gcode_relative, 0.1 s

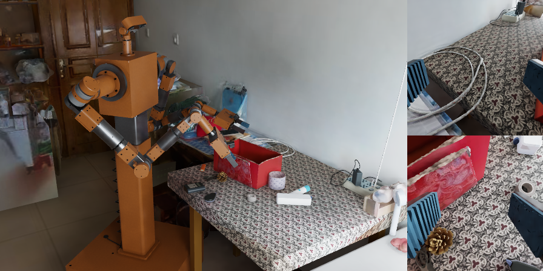R 535 -40 135, 55 24 -80, 40 -92 0, 62. L 470 396 141, 93 1 -37, 1 -100 -2, 88. Camera 995 -1672 873, -33 88 -34, 94 35 0

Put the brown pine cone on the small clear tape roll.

T1 G91 G1 X-2.0 Y1.6 Z-2.3 A0.0 B0.2 C0.1 S62.5
